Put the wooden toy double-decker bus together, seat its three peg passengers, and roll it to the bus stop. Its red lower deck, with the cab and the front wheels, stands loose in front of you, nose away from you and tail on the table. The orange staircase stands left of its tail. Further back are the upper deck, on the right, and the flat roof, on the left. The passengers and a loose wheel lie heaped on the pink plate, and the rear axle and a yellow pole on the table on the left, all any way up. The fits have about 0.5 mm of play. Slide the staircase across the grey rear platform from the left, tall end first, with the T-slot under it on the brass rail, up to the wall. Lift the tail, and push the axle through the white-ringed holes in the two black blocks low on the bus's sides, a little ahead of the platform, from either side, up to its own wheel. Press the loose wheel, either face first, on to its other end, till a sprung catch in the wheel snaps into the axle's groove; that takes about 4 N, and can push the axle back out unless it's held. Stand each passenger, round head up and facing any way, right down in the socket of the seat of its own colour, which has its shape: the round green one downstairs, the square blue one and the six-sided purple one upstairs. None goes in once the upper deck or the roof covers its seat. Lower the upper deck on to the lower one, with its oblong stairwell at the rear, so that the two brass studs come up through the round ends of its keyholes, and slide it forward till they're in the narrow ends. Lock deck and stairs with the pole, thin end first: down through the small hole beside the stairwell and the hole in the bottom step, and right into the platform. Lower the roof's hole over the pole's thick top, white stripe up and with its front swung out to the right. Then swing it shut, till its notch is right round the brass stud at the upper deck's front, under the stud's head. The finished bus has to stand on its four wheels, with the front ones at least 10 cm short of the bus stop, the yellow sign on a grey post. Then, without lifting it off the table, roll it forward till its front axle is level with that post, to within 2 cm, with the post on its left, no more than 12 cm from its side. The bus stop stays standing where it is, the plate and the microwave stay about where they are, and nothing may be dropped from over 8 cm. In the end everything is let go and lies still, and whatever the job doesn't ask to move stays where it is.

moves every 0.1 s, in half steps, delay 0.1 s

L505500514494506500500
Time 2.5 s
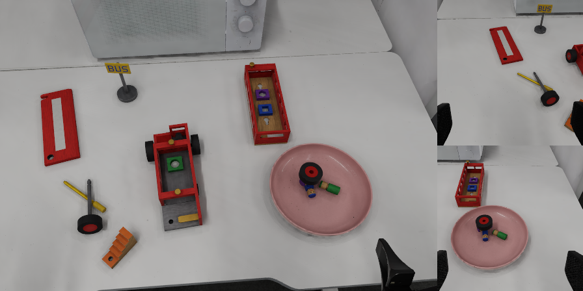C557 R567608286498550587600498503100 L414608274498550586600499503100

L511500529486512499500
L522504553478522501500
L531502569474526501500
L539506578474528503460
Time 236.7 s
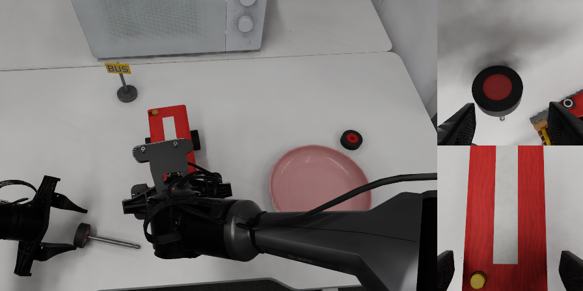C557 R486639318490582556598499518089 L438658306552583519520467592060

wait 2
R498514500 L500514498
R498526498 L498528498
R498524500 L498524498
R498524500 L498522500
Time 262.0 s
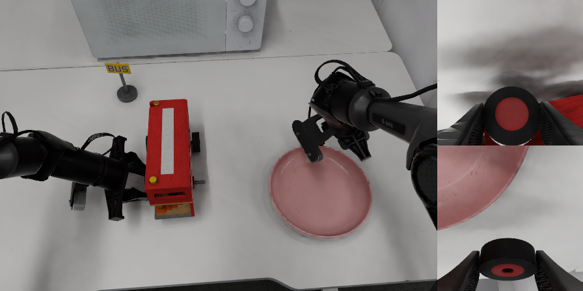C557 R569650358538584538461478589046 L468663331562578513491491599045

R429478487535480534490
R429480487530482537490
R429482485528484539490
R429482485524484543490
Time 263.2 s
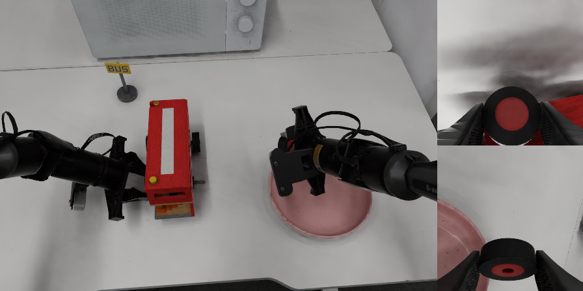C557 R536648347471574561477433570046 L468663331562578513491491599045

R437488479488488548490
R439494477484488545490
R441498477480486543490
R443498479476486541490
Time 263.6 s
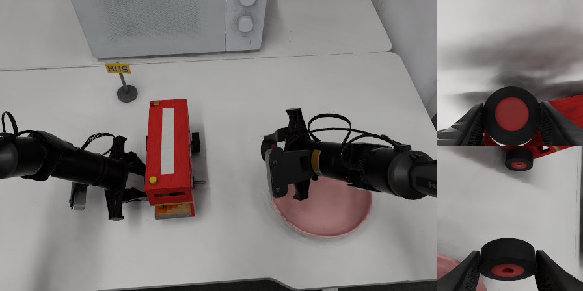C557 R526647343450568554489433574046 L468663331562578513491491599045

R443496481474486541490
R445494486474484539490
R445492488474484537490
R446494488472484535490
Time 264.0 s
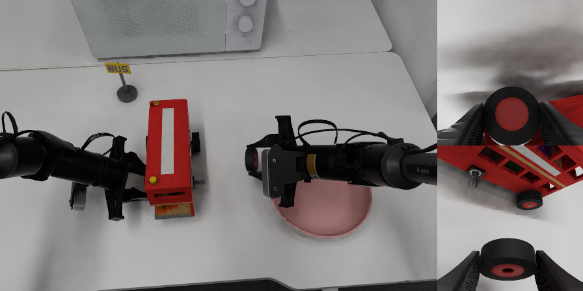C557 R517648338432563538496445583046 L468663331562578513491491599045

R448496488473482533490
R448500488471480533490
R449504486471478531490
R456520490475482525490
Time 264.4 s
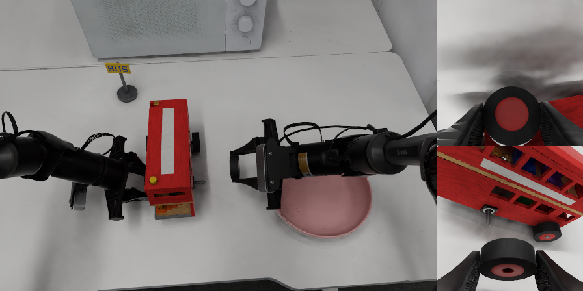C557 R509650335419555520495459591046 L468663331562578513491491599045

R464530494483486519490
R472532501489490514490
R478522503496494510490
R478514507502496508490
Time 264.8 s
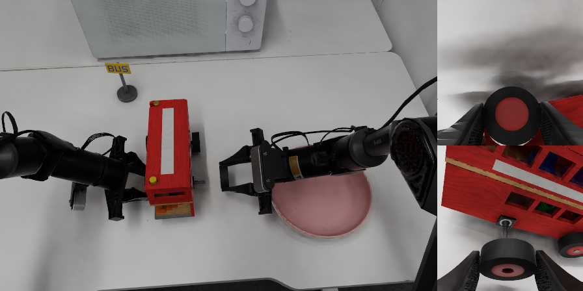C557 R504656333414550508492471595046 L468663331562578513491491599045

R480510509506498506490
R479508511506500506490
R481504513506500504490
R483504513506502504490
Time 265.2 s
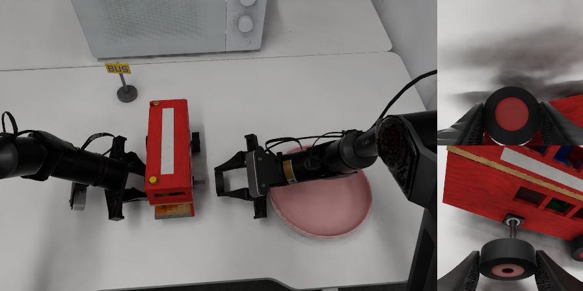C557 R502660332413549506491472595046 L468663331562578513491491599045

R485504513506502504490
R485506513506502504490
R487504513506502502490
R489500512506500502490
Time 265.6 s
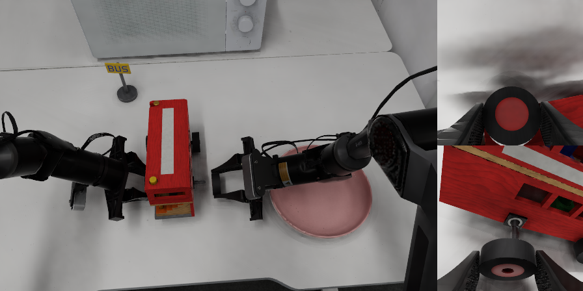C557 R500662332413548506491471595046 L468663331562578513491491599045

R493496514506500502490
R495494514
R495494514
R495494514
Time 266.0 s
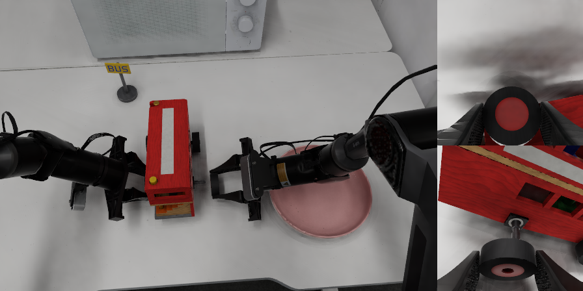C557 R500663332412548506491471595046 L468663331562578513491491599045

R495494512
R496494510
R498496506
R498498504
